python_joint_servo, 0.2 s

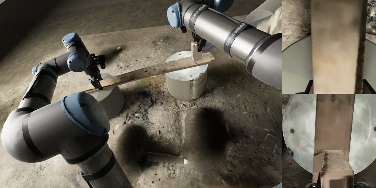R joints -76 -115 -67 -89 90 -75, 679 -269 279, -2 0 -100, 100 -1 -2, 39. L joints -80 -119 -73 -79 90 100, 701 293 203, -1 -1 -100, -100 0 1, 71. Camera -2 0 848, 65 9 -76, -15 -96 -24
right.servo_j([-1.320, -2.005, -1.178, -1.546, 1.574, -1.315])
right.gripper.move(0.039)
left.servo_j([-1.390, -2.079, -1.266, -1.378, 1.566, 1.742])
left.gripper.move(0.071)

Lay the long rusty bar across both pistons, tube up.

right.servo_j([-1.323, -2.004, -1.183, -1.533, 1.572, -1.317])
right.gripper.move(0.026)
left.servo_j([-1.392, -2.079, -1.272, -1.360, 1.568, 1.740])
left.gripper.move(0.055)
